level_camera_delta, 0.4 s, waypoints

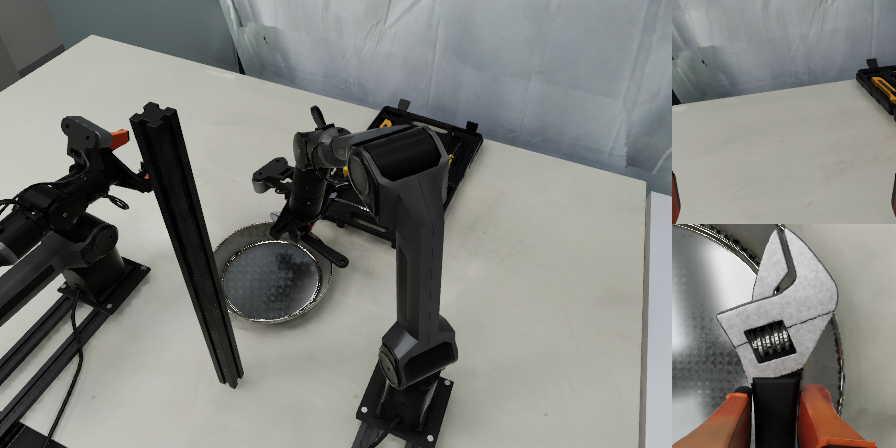R -58 729 644, -16 98 8, 61 4 79, 22. L -334 588 711, 52 18 84, 84 7 -53, 100. Camera 797, 1 74 67, 100 -2 0

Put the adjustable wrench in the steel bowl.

R450493455505509500478
